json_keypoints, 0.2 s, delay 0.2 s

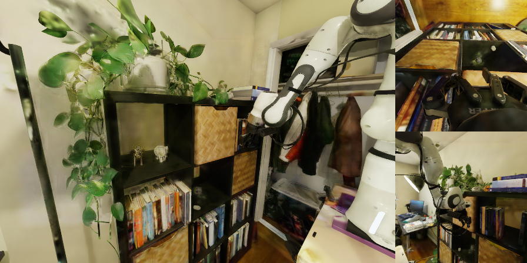R 517 -39 -289, 36 -6 -93, 4 100 -5, 56. Camera 66 683 -46, 77 -61 -19, -61 -79 2
{"arm": {"points": [474.2, -32.3, -177.1, 516.0, -77.0, -287.1, 518.9, -1.1, -290.6]}}

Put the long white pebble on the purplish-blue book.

{"arm": {"points": [492.8, -12.8, -228.8, 537.2, -44.2, -342.2, 538.5, 31.2, -337.4]}}
